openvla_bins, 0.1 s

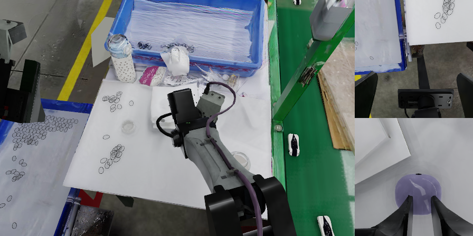R 62 58 758, 29 -6 96, 88 41 -24, 20. L -297 -15 481, 12 5 99, 97 19 -13, 87. Camera 728, 0 -50 -87

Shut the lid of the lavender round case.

128 128 128 132 130 127 175 128 128 128 128 128 128 255
